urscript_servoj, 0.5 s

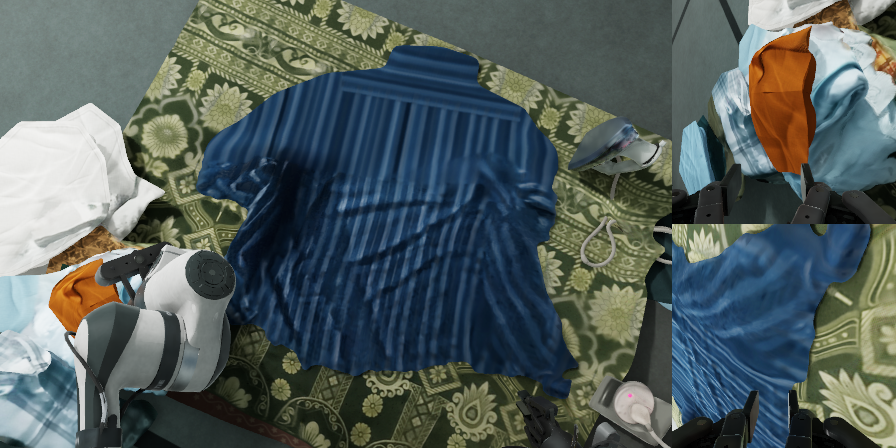R joints -22 -8 -59 -158 49 134 -32, 186 -534 126, 61 22 -76, -79 7 -61, 29. L joints 55 -28 -68 -119 13 91 -33, 422 202 389, -15 65 -74, 33 -68 -66, 54. Camera 416 -213 1313, 16 3 -99, -10 -99 -5
servoj([-0.3796, -0.1344, -1.0272, -2.7598, 0.8537, 2.3310, -0.5623]) # right
rq_move(173) # right
servoj([0.9594, -0.4840, -1.1914, -2.0735, 0.2287, 1.5940, -0.5745]) # left
rq_move(101) # left

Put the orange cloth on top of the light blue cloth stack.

servoj([-0.3820, -0.1377, -1.0241, -2.7532, 0.8555, 2.3267, -0.5566]) # right
rq_move(174) # right
servoj([0.9637, -0.4837, -1.1884, -2.0213, 0.2305, 1.5430, -0.5581]) # left
rq_move(100) # left
